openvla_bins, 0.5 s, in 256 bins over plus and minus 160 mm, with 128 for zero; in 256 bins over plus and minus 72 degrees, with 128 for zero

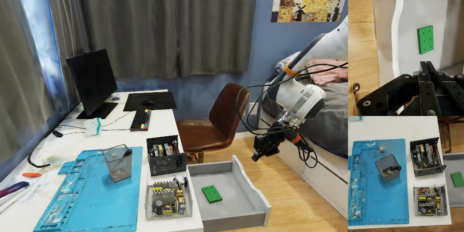R 339 174 817, -56 79 25, -82 -48 -32, 1. Camera 535, -2 -92 -40

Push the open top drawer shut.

159 163 143 125 124 142 1
